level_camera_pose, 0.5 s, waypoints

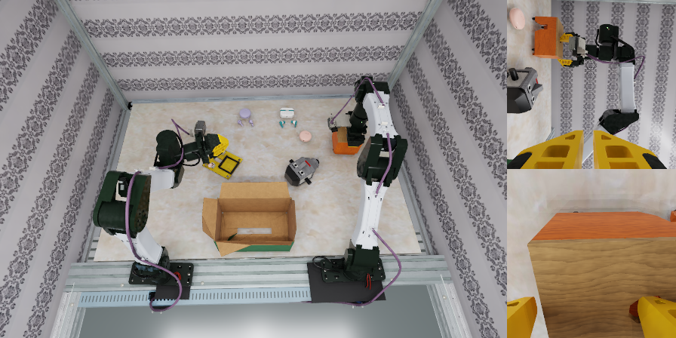R 358 863 631, 0 100 3, 6 -3 100, 68. L -104 743 519, 95 2 32, 1 -100 3, 6. Camera 956, -1 87 49, 100 1 0
R589716408500600503506497600068 L474686380595502532501400503006

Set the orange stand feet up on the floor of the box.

R590716408501600503506497600068 L474686380595502532501400503007
